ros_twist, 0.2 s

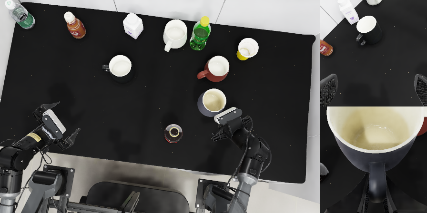R 270 -281 150, 49 38 -78, 55 -83 -6, 13. L 214 219 250, 62 -38 -69, -71 -64 -28, 99. Camera 122 -86 1299, 15 1 -99, 9 -100 0

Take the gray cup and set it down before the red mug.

right_twist: {linear: {x: -0.045, y: -0.012, z: -0.042}, angular: {x: -0.03, y: 0.01, z: -0.07}}
right_gripper: {position: 0.000}
left_twist: {linear: {x: -0.001, y: -0.001, z: 0.002}, angular: {x: 0.03, y: 0.01, z: -0.01}}
left_gripper: {position: 0.100}
